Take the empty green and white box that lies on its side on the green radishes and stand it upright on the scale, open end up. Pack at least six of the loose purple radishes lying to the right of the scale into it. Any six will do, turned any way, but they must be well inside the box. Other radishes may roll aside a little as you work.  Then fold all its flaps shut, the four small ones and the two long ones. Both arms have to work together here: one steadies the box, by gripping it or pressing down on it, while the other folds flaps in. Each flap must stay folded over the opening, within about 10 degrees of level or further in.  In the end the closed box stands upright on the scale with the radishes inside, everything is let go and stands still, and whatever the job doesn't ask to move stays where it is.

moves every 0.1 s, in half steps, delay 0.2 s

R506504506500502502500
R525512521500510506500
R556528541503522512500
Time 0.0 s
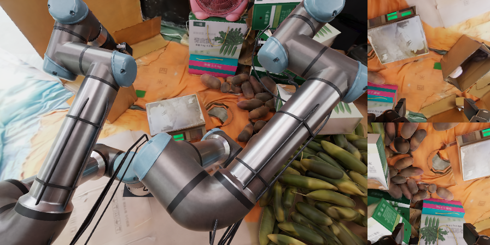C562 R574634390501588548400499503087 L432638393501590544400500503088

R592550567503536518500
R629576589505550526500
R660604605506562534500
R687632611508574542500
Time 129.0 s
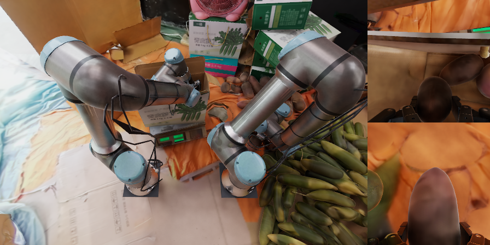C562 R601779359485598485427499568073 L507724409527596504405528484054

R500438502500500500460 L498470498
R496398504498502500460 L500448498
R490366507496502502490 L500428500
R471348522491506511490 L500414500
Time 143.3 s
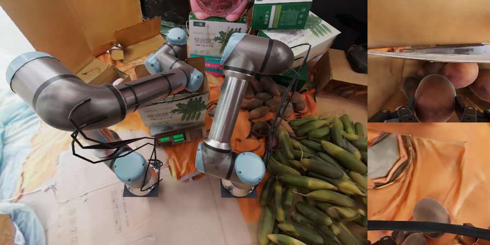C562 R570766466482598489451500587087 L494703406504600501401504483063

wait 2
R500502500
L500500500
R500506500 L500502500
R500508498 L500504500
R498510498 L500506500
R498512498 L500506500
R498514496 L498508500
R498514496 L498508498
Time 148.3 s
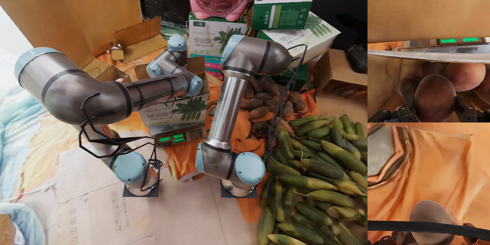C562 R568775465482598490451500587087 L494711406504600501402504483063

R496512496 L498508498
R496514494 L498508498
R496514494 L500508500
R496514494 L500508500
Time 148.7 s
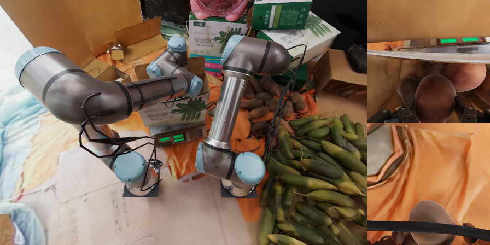C562 R568776465482598490451500587087 L494711406504600501402504483063

R496514494 L500510500
R496514496 L500510500
R496512496 L498508500
R496512496 L498508498
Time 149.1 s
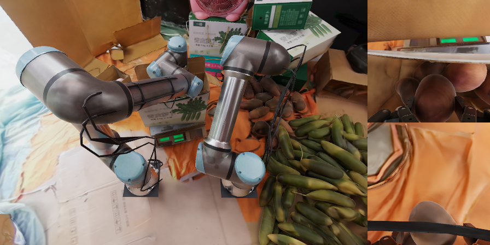C562 R568777465482598490451500587087 L494712406504600501402504483063

R496512496 L498508498
R496512496 L500508498
R496512496 L500508498
R496514496 L500508500
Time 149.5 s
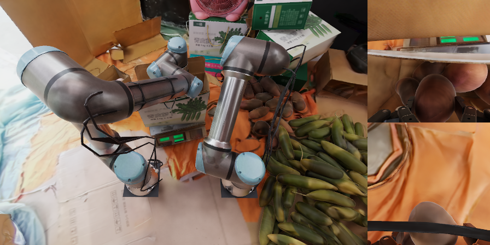C562 R568778465482598490451500587087 L494713406504600501402504483063

R496514496 L500508500
R496514496 L500508500
R496514496 L500508500
R496514496 L500508500
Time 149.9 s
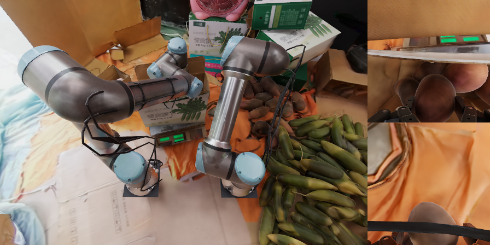C562 R568779465482598490451500587087 L494714406504600501402504483063

R496512496 L500508498
R496512496 L500508498
R496510496 L500508498
R498508496 L500508500
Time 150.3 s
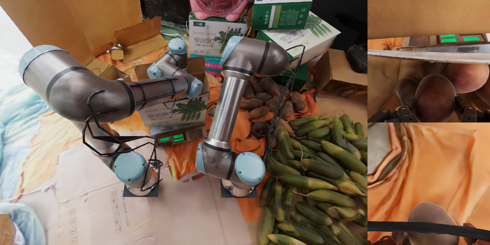C562 R568780465482598490451500587087 L494714406504600501402504483063

R498506496 L500510500
R498506496 L500510500
R498506496 L500510500
R498504496 L500510498
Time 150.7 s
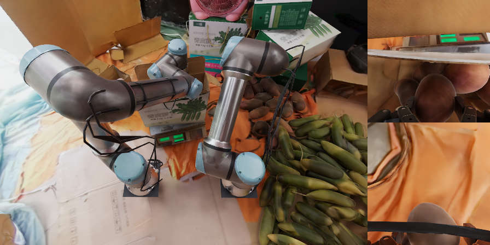C562 R568780464482598490451500587087 L494715406504600501402504483063

L500510498
L500510498
L500508500
L500508500
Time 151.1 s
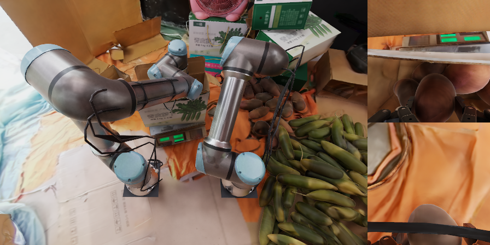C562 R567781464482598490451500587087 L494716406504600501402504483063

L500508500
L500508500
L500510500
L500510498
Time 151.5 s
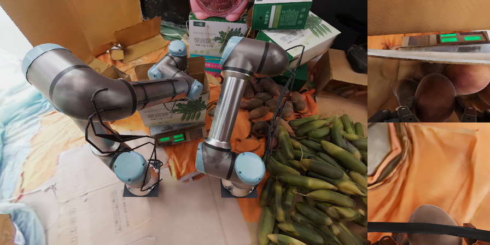C562 R567781464482598489451500587087 L494717406504600501402504483063

L500510498
L500510498
L500510498
L500508500
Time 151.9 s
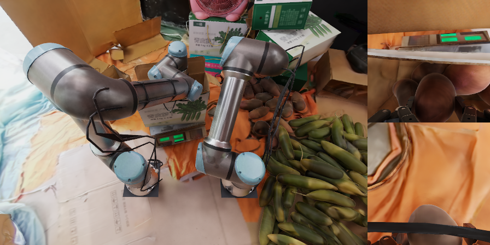C562 R567781464482598489451500587087 L494718406504600501402504483063

L500508500
L500508500
L500510500
L500510500
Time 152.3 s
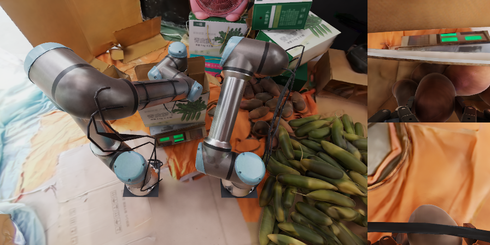C562 R567781464482598489451500587087 L494719406504600501402504483063

L500510500
L500510498
L500510498
L500510498
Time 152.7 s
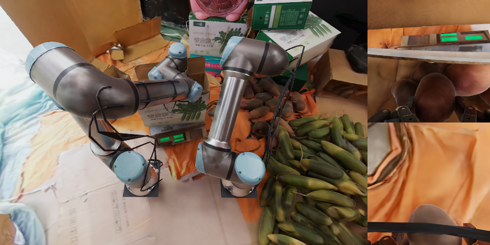C562 R567781464482598490451500587087 L494720406504600501402504483063

L500500500
L500500500
hold
hold
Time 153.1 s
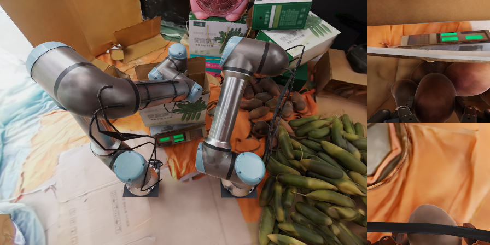C562 R567781464482598490451500587087 L494720406504600501402504483063

R500500500500500500492
R500500500500500500492
R500500500500500500492
hold
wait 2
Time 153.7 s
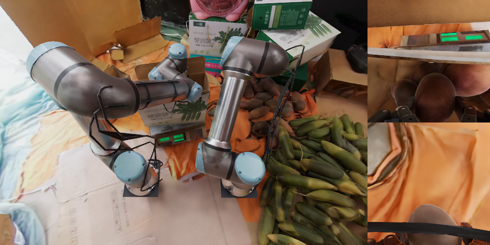C562 R567781464482598490451500587080 L494720406504600501402504483063

hold
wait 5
R500498500500500500460 L500498500500500500517
R500494500500500500460 L500498500500500500517
R502492500500500500460 L500496500500500500517
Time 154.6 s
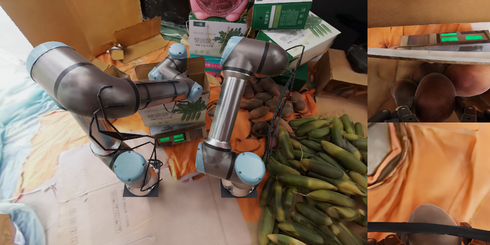C562 R567781464482598490451500587079 L494720406504600501402504483063

R502490500 L500496500500500500517
R502462500500500500460 L500480500500500500516
R502436500500500500460 L498466500
R500394496500498500460 L490444499
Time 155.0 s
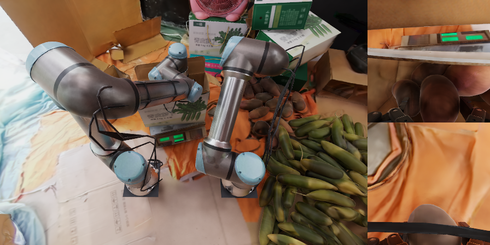C562 R567780464482598490451500587075 L494720406504600501402504483079

R497362490500496500490 L482424497500500498500
R490342471502484498490 L464410494502500496500
R483332453504474498490 L449400491502500494500
R481352443504470498490 L433410488502500492500
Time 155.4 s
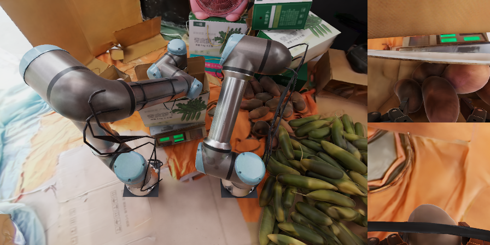C562 R567769464482598490450500587075 L493714406505600501402505483079

R478374439504468498490 L423420484501500490500
R479394441504470498490 L415432483501500488500
R479408443504470498490 L411440483501500488500
R479416445504470498490 L409446481501500488500
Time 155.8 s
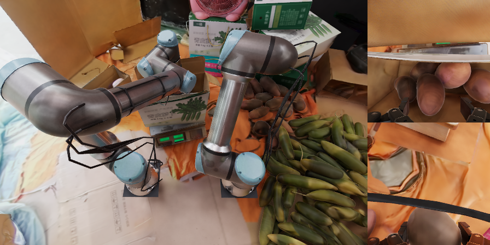C562 R565750458484598490441499581075 L486703405508600502402508483079

R481420445504470498490 L409448479501500488500
R481420445504470498490 L409450479501500488500
R481420445504470498490 L409450479501500488500
R476402433506464498490 L390436474501500486460
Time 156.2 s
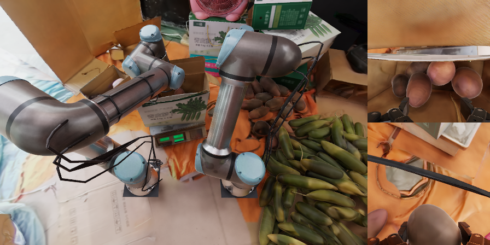C562 R563740452487599490431498572075 L476695403514599503402514484079

R471382422508458498490 L370424469503500482460
R467366412508450496490 L356410464503500476460
R474392427506460496490 L384426473503500480490
R472386424506458496490 L382422469503500478460
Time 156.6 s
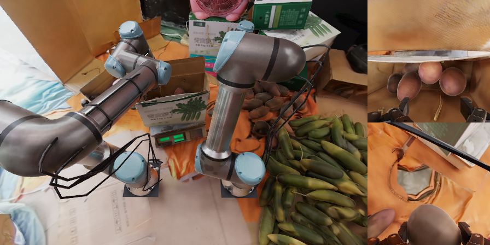C562 R561728445489599490421497562075 L463688400520598503403520484074

R471382420506456496490 L378418467505500476460
R467368410508452496490 L368408462504500472460
R474394427506460498490 L394426468505500478461
R481426447504472498490 L425448476503500484469
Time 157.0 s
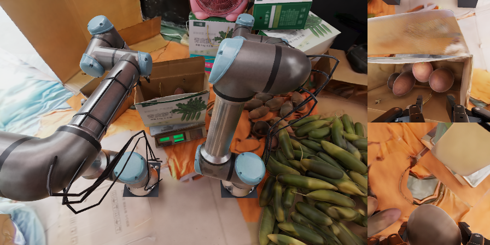C562 R557713436493599492411497546075 L448678397529595504406530484035

R488458469502484500490 L457470486501500490482
R493480482500492500490 L477486491
R496492492 L488494497
R498498494 L494500498
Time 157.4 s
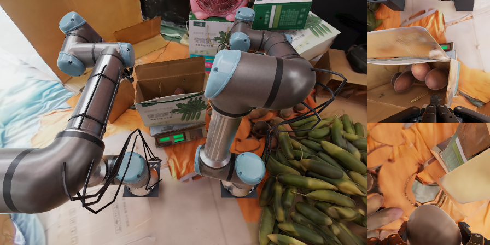C562 R555702429494600493406497534075 L438670394537593506408537485000

hold
hold
hold
hold
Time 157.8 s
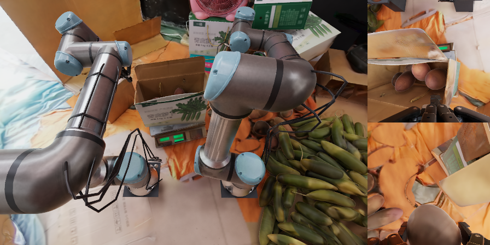C562 R554702428494600493405497532075 L437670393538592506409538485000

R491464478502486498490
R479424455504474498490
R458390436506462498490
R442366425508456496490
R420360426508456496490
R402358432508458496490
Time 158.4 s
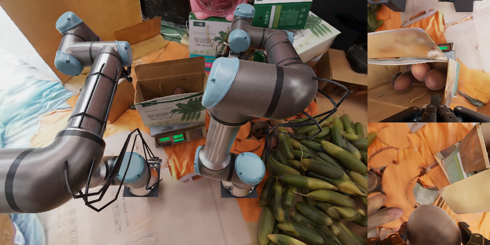C562 R552695423496600493403498524075 L437670393538592506409538485000

R421392450506470498490
R406398459506474498490
R394402468504478500490
R374398471504478500490
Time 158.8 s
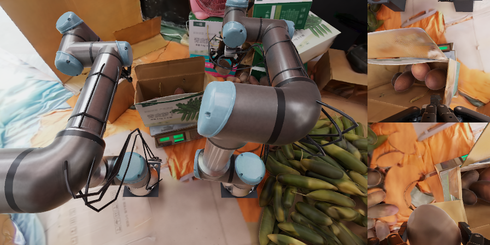C562 R542679415498600496400499507075 L437670393538592506409538485000

R360392472504480500490
R389416480504484500490
R383416479504484498490
R379414479504484498490
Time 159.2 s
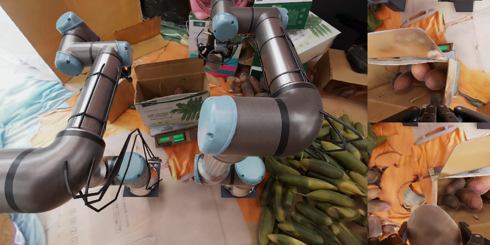C562 R528667412499600497400499498075 L437670393538592506409538485000

R366406478504482498490
R354400476504482498490
R363404478502482500490
R375412479502484500490
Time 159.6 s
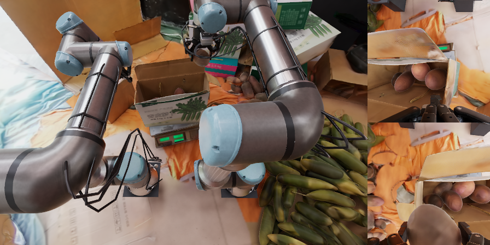C562 R513657409500600499400500491075 L437670393538592506409538485000

R409436485502490500490
R441458491502494500490
R468476496
R484488499
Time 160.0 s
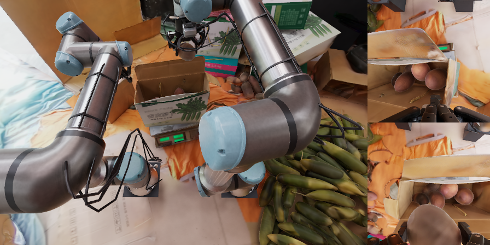C562 R498647406500600499401500484075 L437670393538592506409538485000

R492494500
R496498502
hold
hold
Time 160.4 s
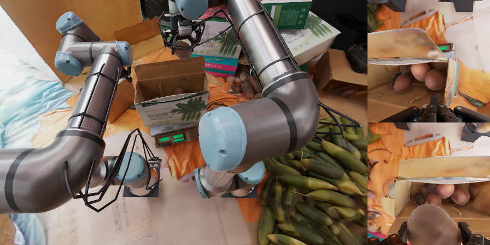C562 R495645406500600500401500484075 L437670393538592506409538485000

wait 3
R494514504
R473552512498500504490
R445608517498500508490
R413668517497500514490
R388716510497500518490
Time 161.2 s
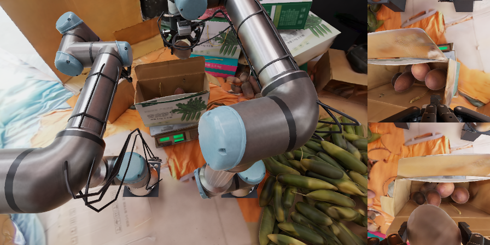C562 R494646407500600500401500484075 L437670393538592506409538485000

R408680503497500516490
R403694488497500518490
R408694471495500518490
R414688461495500516490
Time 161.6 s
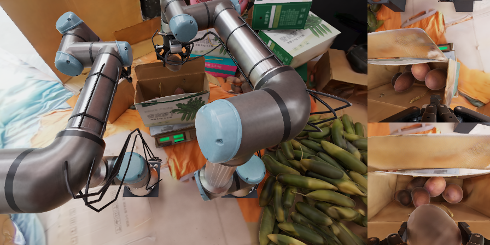C562 R483668409494600499402494484075 L437670393538592506409538485000

R430656460495500514490
R452608469497500510490
R471566478498500506490
R485536487
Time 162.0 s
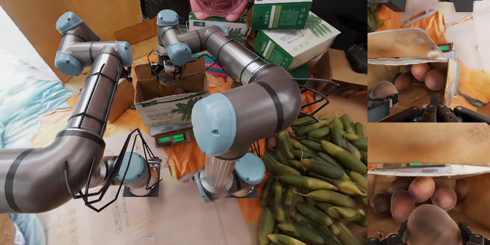C562 R473689406487599498402487484075 L437670393538592506409538485000

R492518492
R496510494
R498506496
R498502496
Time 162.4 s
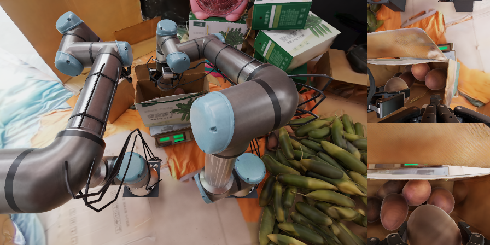C562 R471695404485599497402485484075 L437670393538592506409538485000

hold
hold
hold
R502500500
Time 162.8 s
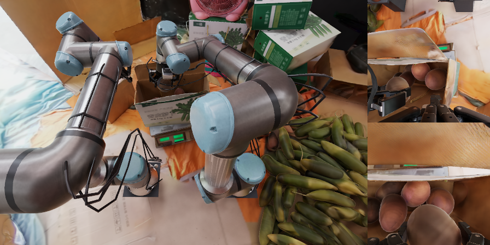C562 R470696404485599497402485484075 L437670393538592506409538485000

R502502500
R502504500
R502506502
R500508502
R500508502
R500510502
R500510502
R500510502
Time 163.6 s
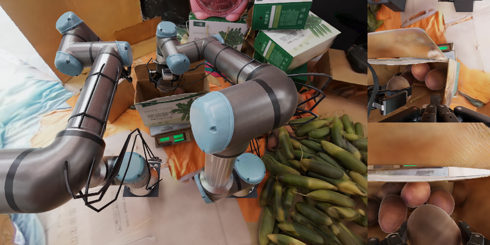C562 R470696403485599497402485484075 L437670393538592506409538485000

R500510502
R502508502
R502508502
R502508502
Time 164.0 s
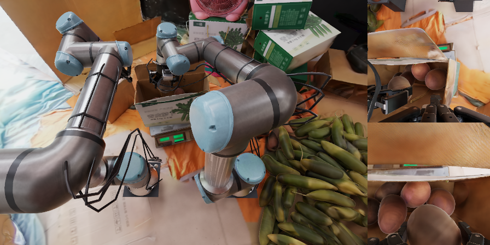C562 R470697404485599497402485484075 L437670393538592506409538485000

R500508502
R500510502
R500510502
R500510502
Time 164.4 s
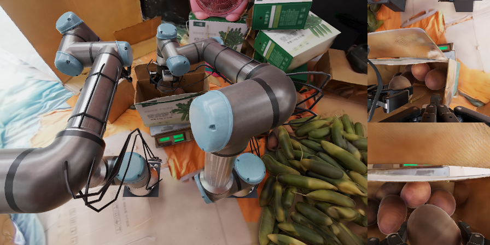C562 R470698403485599497402485484075 L437670393538592506409538485000

R500510500
R502508500
R502508500
R502508502
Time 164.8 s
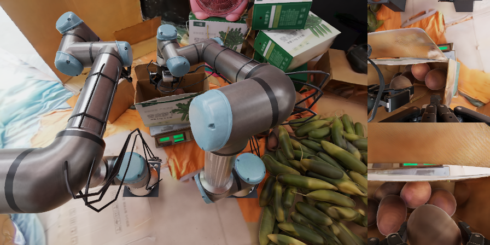C562 R470699404485599497402485484075 L437670393538592506409538485000

R500510502
R500510502
R500510502
R500508502
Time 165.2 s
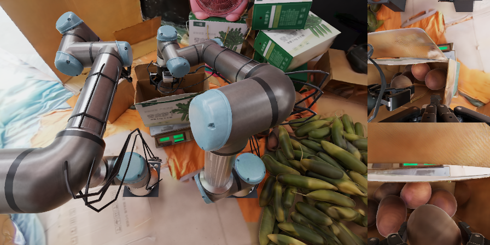C562 R470700403485599497402485484075 L437670393538592506409538485000

R500508502
R500508502
R500508502
R500510502
